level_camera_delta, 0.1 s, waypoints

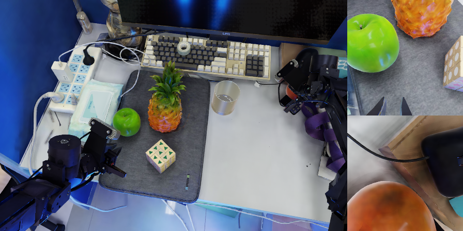R 405 723 471, 19 83 52, 71 -48 52, 74. L -154 671 262, 44 63 64, 85 -6 -53, 15. Camera 764, 0 88 47, 100 0 0

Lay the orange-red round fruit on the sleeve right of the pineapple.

R479477489502490499459 L483503507494495503499
